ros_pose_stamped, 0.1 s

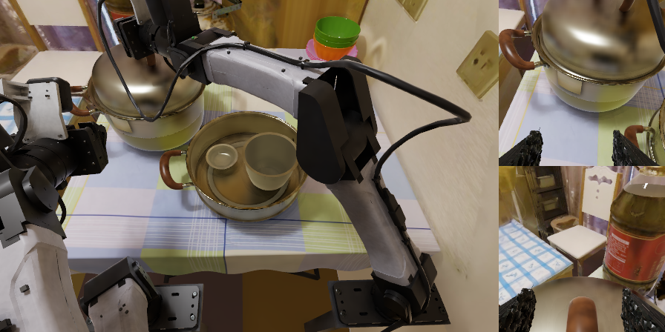R 489 272 293, 70 70 -15, 70 -71 -4, 59. L 224 297 247, 89 8 -46, 9 -100 1, 49. Camera -71 39 558, 59 -2 -81, -2 -100 1
right_pose: {position: {x: 0.4892, y: 0.2717, z: 0.2926}, orientation: {x: -0.707, y: -0.275, z: -0.597, w: 0.261}}
right_gripper: {position: 0.0591}
left_pose: {position: {x: 0.2243, y: 0.2972, z: 0.2472}, orientation: {x: -0.852, y: -0.043, z: -0.521, w: 0.020}}
left_gripper: {position: 0.0486}

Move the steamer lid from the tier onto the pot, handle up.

right_pose: {position: {x: 0.4690, y: 0.2541, z: 0.3028}, orientation: {x: -0.722, y: -0.279, z: -0.579, w: 0.256}}
right_gripper: {position: 0.0601}
left_pose: {position: {x: 0.2244, y: 0.2973, z: 0.2473}, orientation: {x: -0.852, y: -0.043, z: -0.521, w: 0.020}}
left_gripper: {position: 0.0498}
